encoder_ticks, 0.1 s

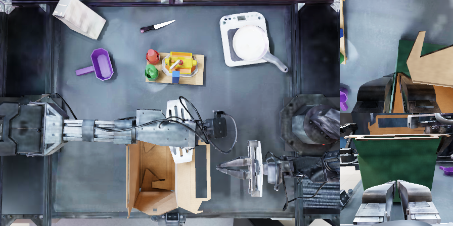R joints 46 -2 69 49 -74 -16, -121 -135 159, 0 100 -3, 100 0 -2, 0. L joints -1 29 -30 1 98 -10, -12 5 168, 3 13 -99, -99 -12 -4, 2. Camera 2 4 852, 4 1 -100, 0 -100 -1
2573,2023,2833,2603,1212,1868,0,2038,2379,1709,2059,3159,1940,2

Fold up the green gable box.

2573,2023,2833,2603,1212,1868,0,2036,2373,1722,2059,3142,1935,0
